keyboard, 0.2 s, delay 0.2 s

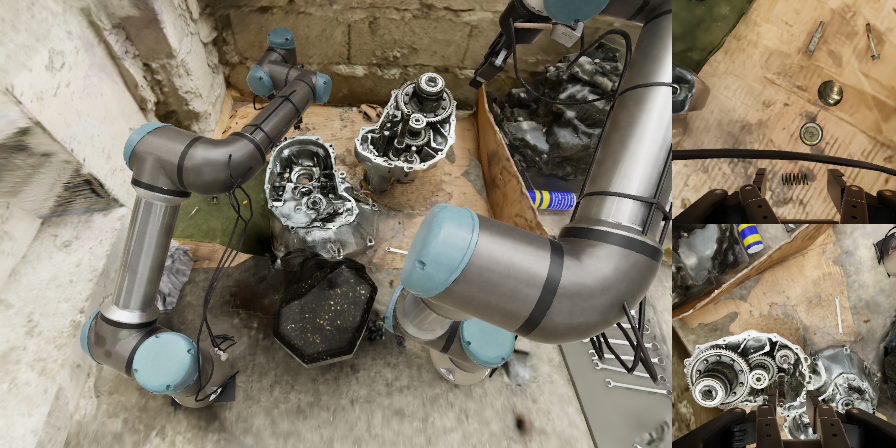R 283 515 619, -23 97 11, -44 0 -90, 31. L -163 942 926, 0 100 -1, -41 0 91, 60. Camera 986, -1 88 48, 100 2 0

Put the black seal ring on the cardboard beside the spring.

R> x1 L> a28 r22 s14 z14
